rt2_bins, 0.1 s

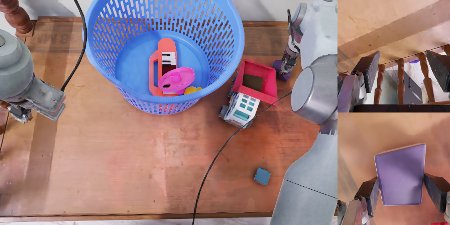R 644 -486 43, 4 -12 -99, -95 30 -7, 56. L 389 306 259, 17 24 -96, -91 41 -6, 59. Camera 144 2 865, 35 -5 -93, -1 -100 5

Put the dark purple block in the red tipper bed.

0 127 128 134 128 127 124 220 128 128 128 128 128 128 103
